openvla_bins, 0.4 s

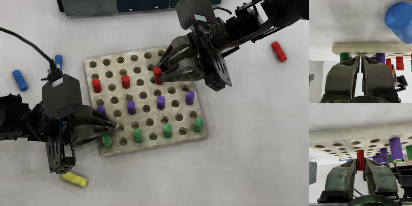R 15 -52 751, -79 41 45, 17 85 -49, 12. L -77 41 724, 82 9 57, -19 -89 41, 2. Camera 702, 0 -42 -91

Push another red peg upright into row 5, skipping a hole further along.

124 128 129 128 127 128 0 128 128 128 129 128 129 8
